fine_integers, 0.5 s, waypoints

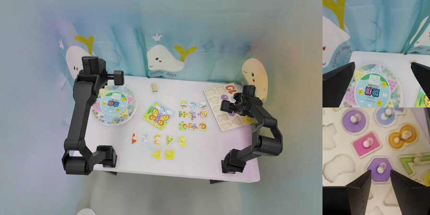R 317 -375 44, 33 -7 -94, -20 -98 0, 29. L 351 316 299, 78 3 -62, 2 -100 -1, 86. Camera -149 42 953, 46 1 -89, 5 -100 1
31708,-37487,4430,30454,-3120,5332,2868,35075,31564,29930,-28095,-250,-13602,8600

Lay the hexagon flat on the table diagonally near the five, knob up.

32327,-37577,2637,30459,-3091,5302,2836,35065,31566,29947,-28085,-241,-13619,8600
